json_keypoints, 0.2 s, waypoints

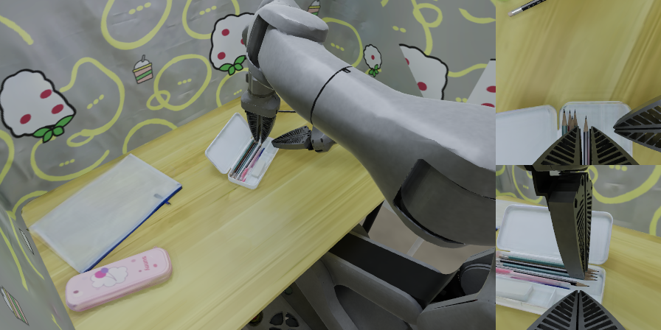R 525 -31 27, 70 55 -46, 62 -79 0, 0. L 563 0 39, 2 -4 -100, -91 -42 -1, 9. Camera 8 511 722, 53 -44 -73, -63 -77 1
{"right": {"points": [441.0, -96.5, 82.0, 518.8, -22.9, 26.9, 531.1, -38.6, 27.0]}, "left": {"points": [560.4, 4.8, 159.3, 550.0, -5.7, 39.3, 576.5, 6.6, 39.5]}}

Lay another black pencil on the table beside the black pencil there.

{"right": {"points": [440.7, -95.6, 80.8, 518.8, -22.9, 24.9, 531.0, -38.7, 25.0]}, "left": {"points": [558.9, 3.0, 143.3, 548.5, -7.7, 23.3, 575.5, 5.4, 23.5]}}
